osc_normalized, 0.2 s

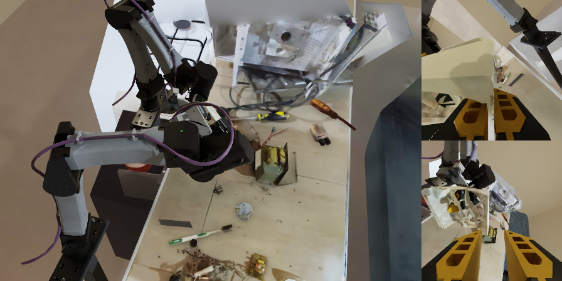R 315 -30 333, -6 92 -38, 71 30 64, 31. L 215 36 197, 4 -99 -12, -66 7 -75, 5. Camera 452 -639 1040, -15 62 -77, 97 25 1

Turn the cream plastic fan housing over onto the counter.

[-0.002, 0.002, 0.003, 0.002, 0.005, 0.008, 0.36, 0.004, 0.005, 0.003, 0.000, 0.000, 0.000, 1.00]
